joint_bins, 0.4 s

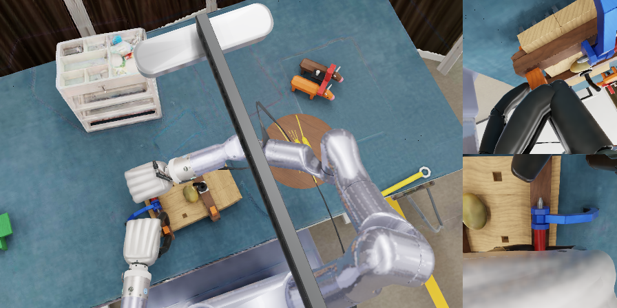R joints 65 -114 55 -54 131 26 73, 377 128 66, 0 0 -100, -8 100 0, 12, tips -11 99 106, -31 108 138, -31 74 86, -43 74 67, -58 71 57. L joints -23 -104 15 -93 79 88 32, 264 115 73, 6 -73 -68, 90 -25 35, 22, tips 19 97 115, 44 112 140, 34 77 77, 47 83 63, 62 81 51. Camera -24 59 1262, 33 -12 -94, -35 -94 0

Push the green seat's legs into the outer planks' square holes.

129 128 129 129 129 129 128 75 127 127 130 128 131 129 128 128 128 128 128 128 128 128 128 126 150 133 90 133 136 144 72 128 128 128 128 128 128 128 128 128 128 128 128 128 128 128
